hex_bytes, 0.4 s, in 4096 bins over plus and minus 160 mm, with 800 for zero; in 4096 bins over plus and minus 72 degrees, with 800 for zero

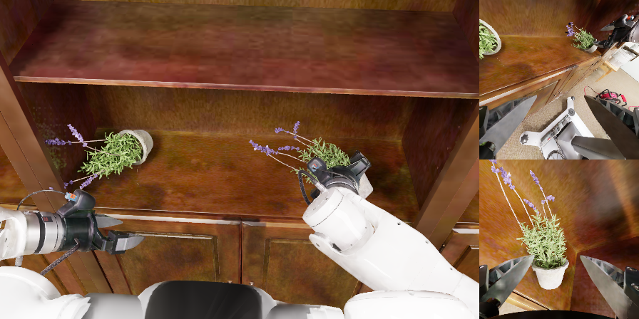R 239 765 647, 23 51 83, 66 -71 25, 87. L -234 780 497, 67 61 43, 70 -33 -63, 86. Camera 885, 0 74 67, 100 0 0

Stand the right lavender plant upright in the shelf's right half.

79D7899F187D7A080853F80080080080080080001A
